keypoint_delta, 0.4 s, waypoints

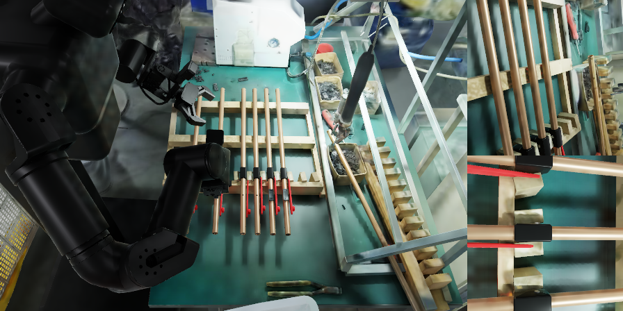R -52 937 578, 1 94 34, 100 0 -3, 12. L -71 893 838, 81 56 -17, -22 1 -98, 107. Camera 1039, 0 80 60, 100 0 0

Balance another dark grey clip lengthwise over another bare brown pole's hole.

R502509504503501500493501501
